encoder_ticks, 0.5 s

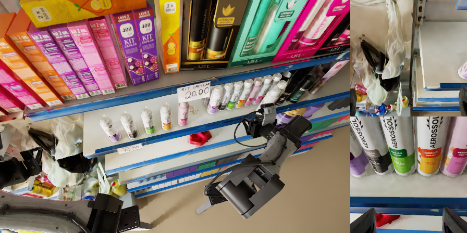R joints -65 60 37 -33 -58 -46, 226 -396 74, 89 9 -44, 6 -99 -8, 63. L joints 70 65 88 -86 51 56, 190 388 253, 83 0 -56, 1 -100 1, 98. Camera -81 18 707, 53 -14 -84, -25 -97 0
1311,2726,2465,1672,1393,1522,63,2846,2791,3053,1069,2629,2685,98

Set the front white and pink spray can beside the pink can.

1204,2941,2612,1578,1261,1269,63,2846,2791,3053,1069,2629,2685,98
